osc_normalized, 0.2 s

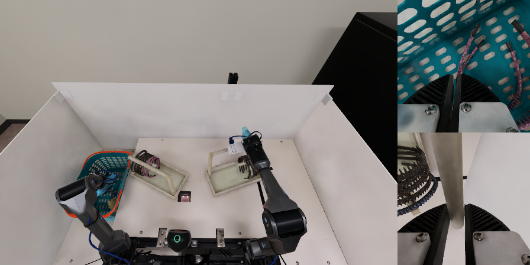R 429 -295 241, 57 -25 -78, 82 28 50, 17. L 299 519 -72, 18 29 -94, 86 -51 1, 3. Camera -61 -38 923, 64 0 -77, 1 -100 1

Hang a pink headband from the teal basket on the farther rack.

[0.000, 0.000, 0.000, 0.000, 0.000, 0.000, 1.00, 0.000, 0.000, 0.000, 0.000, 0.000, 0.000, 1.00]
